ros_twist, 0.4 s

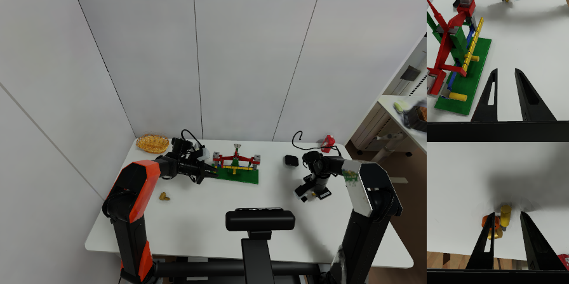R 328 -352 19, 12 -26 -96, 91 40 0, 28. L 318 92 147, 9 -92 -39, -100 -9 0, 21. Camera -125 74 773, 70 4 -71, 5 -100 -1

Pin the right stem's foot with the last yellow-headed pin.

right_twist: {linear: {x: 0.001, y: -0.002, z: -0.002}, angular: {x: 0.02, y: -0.01, z: 0.00}}
right_gripper: {position: 0.000}
left_twist: {linear: {x: 0.000, y: 0.000, z: 0.000}, angular: {x: 0.00, y: 0.00, z: 0.00}}
left_gripper: {position: 0.021}
